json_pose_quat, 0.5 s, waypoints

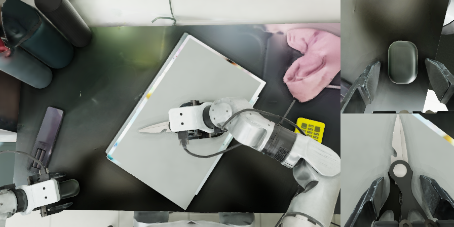R 255 23 39, -4 62 -78, 99 13 5, 52. L 98 306 15, 15 -56 -82, -96 -26 1, 62. Camera 154 -4 847, 15 6 -99, 1 -100 -6
{"right": {"position": [0.255, 0.023, 0.039], "rotation": [0.231, -0.617, -0.714, -0.237], "gripper": 0.052}, "left": {"position": [0.098, 0.306, 0.015], "rotation": [0.185, 0.759, -0.578, 0.238], "gripper": 0.062}}

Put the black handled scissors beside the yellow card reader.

{"right": {"position": [0.255, 0.023, 0.041], "rotation": [0.232, -0.618, -0.713, -0.236], "gripper": 0.018}, "left": {"position": [0.092, 0.310, 0.063], "rotation": [0.189, 0.758, -0.577, 0.239], "gripper": 0.064}}
